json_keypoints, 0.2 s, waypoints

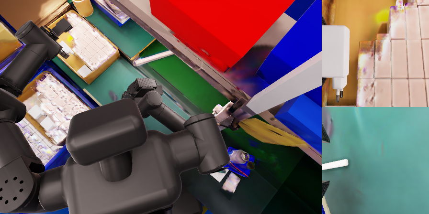R 314 13 54, 5 51 -86, -100 6 -2, 50. L 652 258 148, 34 6 -94, -80 -51 -32, 63. Camera 2 -98 1056, 24 -7 -97, -26 -97 0
{"right": {"points": [308.1, -47.9, 157.5, 348.6, 11.3, 55.2, 279.0, 15.4, 53.7]}, "left": {"points": [611.1, 251.2, 260.8, 618.6, 236.9, 134.9, 685.0, 279.1, 161.4]}}

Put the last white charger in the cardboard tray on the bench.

{"right": {"points": [307.4, -46.0, 159.1, 346.4, 14.5, 56.9, 276.2, 19.2, 57.1]}, "left": {"points": [611.1, 251.2, 260.8, 623.8, 240.2, 136.9, 679.8, 275.8, 159.3]}}
